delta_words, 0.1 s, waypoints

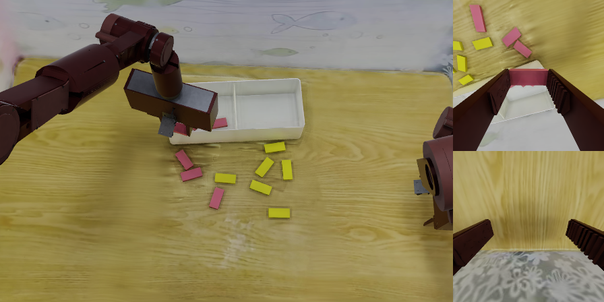R 408 1063 293, -1 100 0, 5 0 100, 92. L -99 1022 436, 0 100 0, -95 0 31, 44. Camera 1143, 0 94 35, 100 0 0

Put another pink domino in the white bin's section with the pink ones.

R right 2 up 1 away 1 tipaway 0 L right 35 down 63 away 77 tipaway 9 ccw 9 tipright 6 close 8
